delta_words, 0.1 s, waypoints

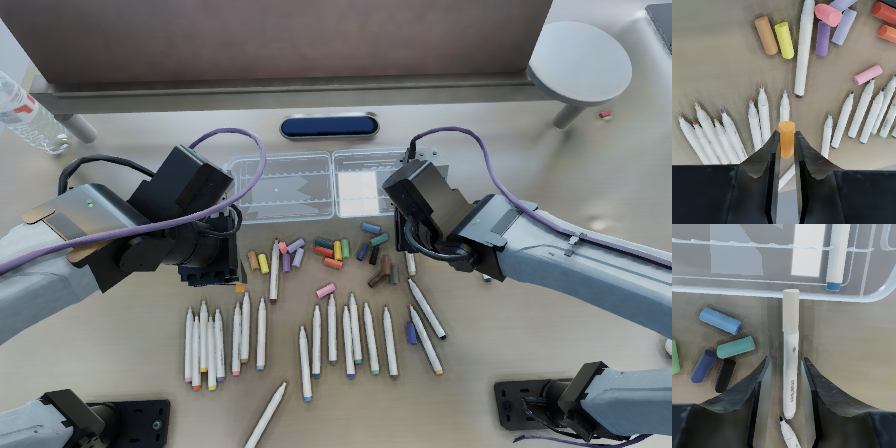R 136 606 213, -9 85 52, 99 3 12, 23. L -142 547 121, 24 95 18, 97 -25 4, 11. Camera 646, 1 94 35, 100 -1 0

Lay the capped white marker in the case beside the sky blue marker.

R right 3 down 13 near 3 tipnear 1 tipright 2 open 1 L right 0 tipaway 0 close 11
